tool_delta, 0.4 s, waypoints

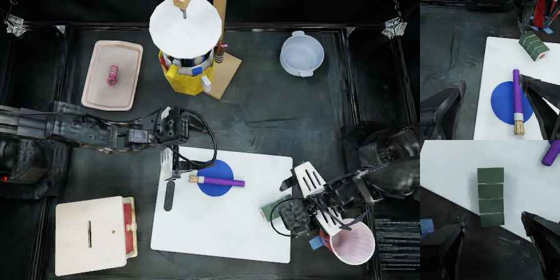R 206 641 1, -30 94 -13, -42 -1 91, 67. L 5 580 126, 89 46 2, 5 -7 -100, 67. Camera 721, 1 97 24, 100 -1 0

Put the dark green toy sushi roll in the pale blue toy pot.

R504498556501501501500 L500500500
